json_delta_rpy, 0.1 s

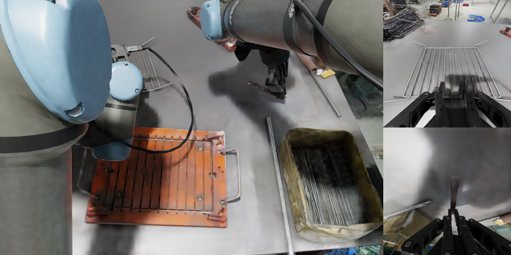R 554 -358 42, -25 -36 -90, 86 -50 -4, 12. L 599 100 15, 65 16 -75, 23 -97 0, 44. Camera -20 -16 695, 57 -10 -81, -7 -99 8

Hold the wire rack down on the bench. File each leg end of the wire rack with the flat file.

{"right": {"position": {"x": -2.8, "y": -17.3, "z": 1.3}, "rotation": {"roll": -1.5, "pitch": 0.1, "yaw": 1.7}, "grip": 0.00}, "left": {"grip": 0.04}}
